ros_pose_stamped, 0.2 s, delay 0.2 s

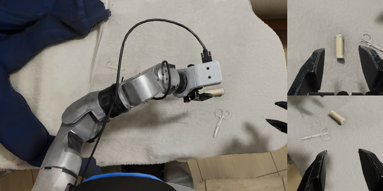R 196 -320 152, 47 58 -67, 80 -60 3, 39. L 273 -180 121, 7 -77 -63, -100 -8 -2, 42. Camera 100 -14 710, 25 -1 -97, -3 -100 0
right_pose: {position: {x: 0.1958, y: -0.3203, z: 0.1517}, orientation: {x: -0.814, y: -0.414, z: -0.371, w: 0.168}}
right_gripper: {position: 0.0393}
left_pose: {position: {x: 0.2730, y: -0.1804, z: 0.1210}, orientation: {x: 0.661, y: -0.615, z: 0.321, w: 0.286}}
left_gripper: {position: 0.0419}

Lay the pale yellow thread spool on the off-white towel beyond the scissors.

right_pose: {position: {x: 0.1957, y: -0.3203, z: 0.1516}, orientation: {x: -0.814, y: -0.415, z: -0.371, w: 0.167}}
right_gripper: {position: 0.0403}
left_pose: {position: {x: 0.2727, y: -0.1806, z: 0.1267}, orientation: {x: 0.663, y: -0.610, z: 0.322, w: 0.291}}
left_gripper: {position: 0.0422}
